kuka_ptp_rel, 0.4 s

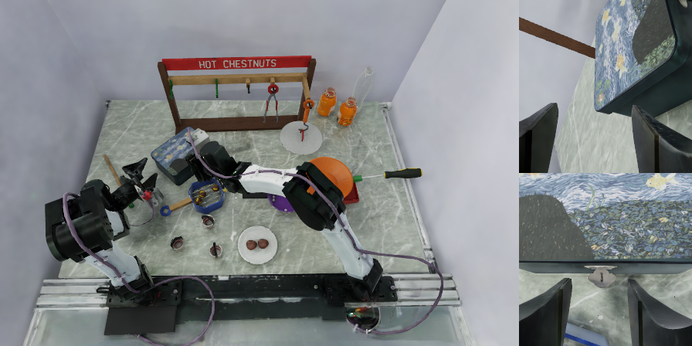R joints 52 133 93 11 6 5, 392 180 66, 62 62 -48, 70 -71 -1, 40. L joints 25 94 16 66 64 71, 348 321 118, 78 -62 -8, -37 -36 -86, 56. Camera -175 17 953, 52 -4 -85, -2 -100 3

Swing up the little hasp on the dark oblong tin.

R: PTP_REL {A1 0.02, A2 1.74, A3 2.00, A4 -0.23, A5 0.02, A6 0.01}
R: GRIP(39.7)
